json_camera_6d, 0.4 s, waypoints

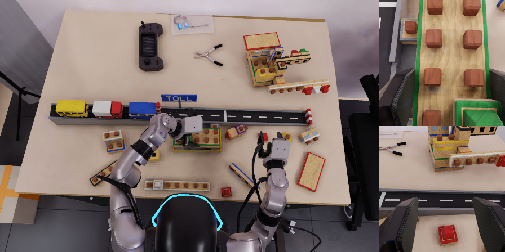R 256 28 883, 4 -81 58, 100 4 -2, 50. L 27 36 955, 66 27 71, -1 94 -35, 63. Camera 985, 0 -34 -94
{"right": {"position": [0.256, 0.028, 0.883], "rotation": [0.005, -0.581, -0.814, 0.999, 0.036, -0.020], "gripper": 0.050}, "left": {"position": [0.027, 0.036, 0.955], "rotation": [0.755, -0.224, -0.616, -0.006, 0.937, -0.349], "gripper": 0.063}}

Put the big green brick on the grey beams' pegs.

{"right": {"position": [0.257, 0.028, 0.883], "rotation": [0.005, -0.581, -0.814, 0.999, 0.037, -0.021], "gripper": 0.052}, "left": {"position": [0.030, 0.037, 0.960], "rotation": [0.755, -0.230, -0.614, 0.003, 0.938, -0.347], "gripper": 0.022}}
